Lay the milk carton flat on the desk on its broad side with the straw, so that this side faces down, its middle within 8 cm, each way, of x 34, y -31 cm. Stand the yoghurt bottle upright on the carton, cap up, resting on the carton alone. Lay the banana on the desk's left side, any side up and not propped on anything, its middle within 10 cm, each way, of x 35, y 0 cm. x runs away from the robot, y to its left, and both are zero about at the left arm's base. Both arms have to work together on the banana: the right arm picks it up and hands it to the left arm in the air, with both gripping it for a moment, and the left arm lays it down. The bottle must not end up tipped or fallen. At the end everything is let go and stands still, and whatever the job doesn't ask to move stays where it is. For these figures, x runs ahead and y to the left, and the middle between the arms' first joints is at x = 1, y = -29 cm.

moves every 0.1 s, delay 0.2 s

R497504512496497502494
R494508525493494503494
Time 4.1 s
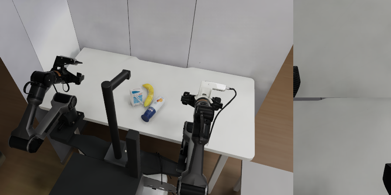C547 R562686430517552584597504478100 L415691471523560577596499472100

R491512536490491504488
R488512541490490504488
R488511538491490504488
R487511538491491504488
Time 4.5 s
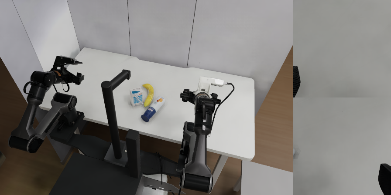C547 R560689437510561579598506483087 L415691471523560577596499472100

R486512539491492504488
R484511541491492503488
R490503530496496501488
R490502531496496500489
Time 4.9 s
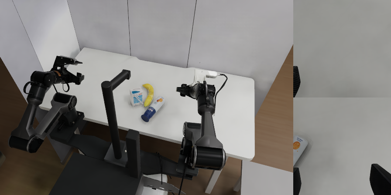C547 R554695448496571570599511494069 L415691471523560577596499472100

R486505534495495501493
R482508539493494502500
R487504530496496501500
R485505529497495502500
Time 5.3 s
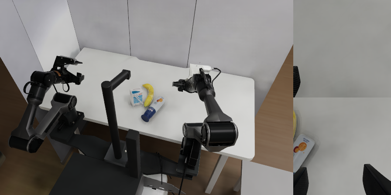C547 R550699458491578563599512498056 L415691471523560577596499472100

R482508532495495502500
R478509538494494502500
R483505529497495501500
R482507528497495501500
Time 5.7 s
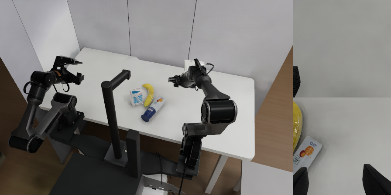C547 R545703467487583555599514502056 L415691471523560577596499472100

R480508531496495502500
R476512536494495502500
R483508528496496501500
R482508527496496501500
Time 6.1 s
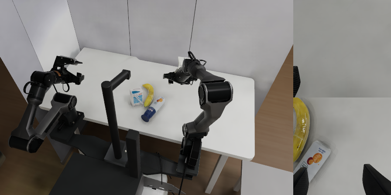C547 R539707475483586547598516506056 L415691471523560577596499472100

R479510530496495501500
R475514533494494502500
R482511523495495501500
R482512521494495501500
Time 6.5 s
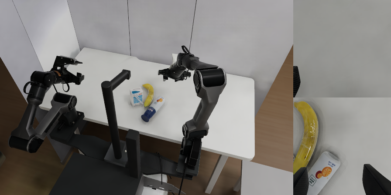C547 R533711485480589541598518509056 L415691471523560577596499472100

R479515524493495501500
R475518529492494501500
R482513520494495501500
R482515518494495501500
